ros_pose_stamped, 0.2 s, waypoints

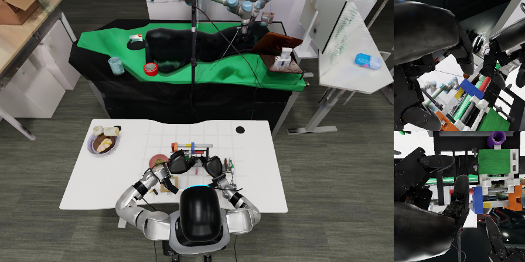R 336 -42 146, 63 40 -66, 49 45 75, 22, tips -8 72 127, 1 103 125, -44 50 62. L 327 50 217, 75 -13 -65, 10 99 -7, 76, tips -19 -41 127, -21 -130 126, -52 -47 58. Camera -146 11 1138, 57 -3 -82, -7 -100 -1
right_pose: {position: {x: 0.3363, y: -0.0422, z: 0.1459}, orientation: {x: 0.390, y: 0.823, z: 0.349, w: 0.220}}
right_gripper: {position: 0.0218}
right_thumb: {thumb_x: -0.0083, thumb_y: 0.0724, thumb_z: 0.1269}
right_index: {index_x: 0.0008, index_y: 0.1035, index_z: 0.1249}
right_middle: {middle_x: -0.0437, middle_y: 0.0504, middle_z: 0.0620}
left_pose: {position: {x: 0.3271, y: 0.0496, z: 0.2173}, orientation: {x: 0.032, y: 0.908, z: -0.055, w: 0.415}}
left_gripper: {position: 0.0762}
left_thumb: {thumb_x: -0.0186, thumb_y: -0.0406, thumb_z: 0.1266}
left_index: {index_x: -0.0212, index_y: -0.1301, index_z: 0.1259}
left_middle: {middle_x: -0.0516, middle_y: -0.0473, middle_z: 0.0584}

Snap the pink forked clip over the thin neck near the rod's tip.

right_pose: {position: {x: 0.3321, y: -0.0322, z: 0.1103}, orientation: {x: 0.304, y: 0.892, z: 0.231, w: 0.242}}
right_gripper: {position: 0.0209}
right_thumb: {thumb_x: -0.0083, thumb_y: 0.0727, thumb_z: 0.1268}
right_index: {index_x: 0.0009, index_y: 0.1029, index_z: 0.1248}
left_pose: {position: {x: 0.3275, y: 0.0490, z: 0.2191}, orientation: {x: 0.032, y: 0.907, z: -0.057, w: 0.415}}
left_gripper: {position: 0.0814}
left_thumb: {thumb_x: -0.0184, thumb_y: -0.0419, thumb_z: 0.1267}
left_index: {index_x: -0.0209, index_y: -0.1292, index_z: 0.1260}
